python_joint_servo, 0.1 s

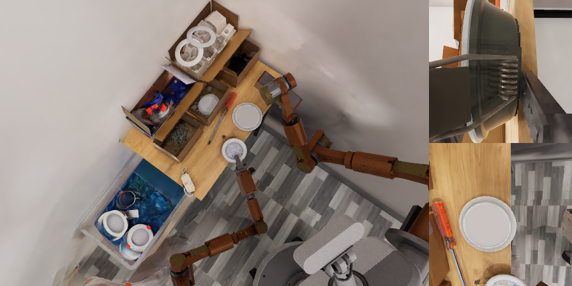R joints 5 100 100 -93 150 -128 -112, 575 -247 164, 18 -10 -98, -94 -32 -14, 84. L joints 0 84 9 -79 47 87 -18, 478 -34 8, 96 -27 -1, -1 0 -100, 24. Camera 317 171 1295, 20 -13 -97, -56 -83 -1
right.servo_j([0.093, 1.744, 1.744, -1.629, 2.623, -2.237, -1.956])
right.gripper.move(0.084)
left.servo_j([0.002, 1.474, 0.165, -1.375, 0.815, 1.527, -0.321])
left.gripper.move(0.024)

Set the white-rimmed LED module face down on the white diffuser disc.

left.servo_j([-0.010, 1.474, 0.152, -1.399, 0.804, 1.530, -0.297])
left.gripper.move(0.000)
